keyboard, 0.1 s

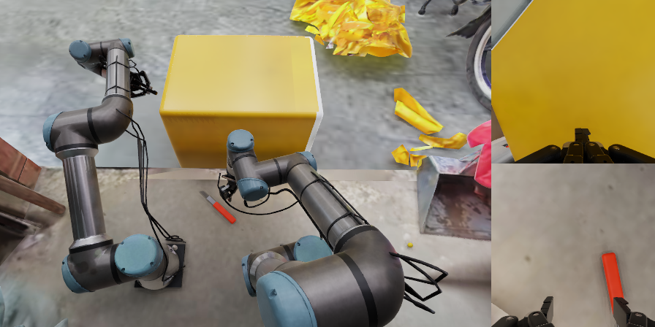R -19 984 400, -5 99 -11, -80 -10 -59, 69. L -382 958 856, 90 30 -32, 43 -52 74, 1. Camera 1261, 1 88 47, 100 -1 0

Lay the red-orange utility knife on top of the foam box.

R> a6 q1 L> x1
